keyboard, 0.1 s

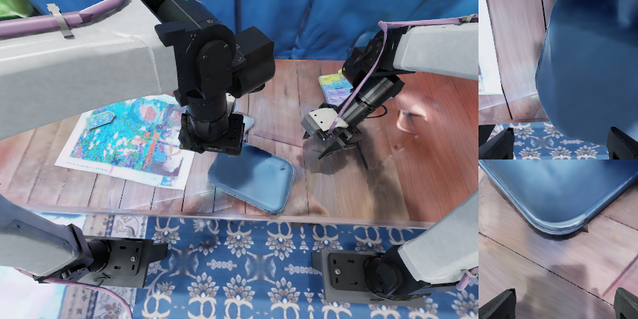R 180 446 212, -47 82 -31, -43 10 90, 60. L -57 373 168, -4 100 -3, 99 3 -13, 57. Camera 529, -2 93 37, 100 2 0

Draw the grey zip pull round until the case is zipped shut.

R> x1
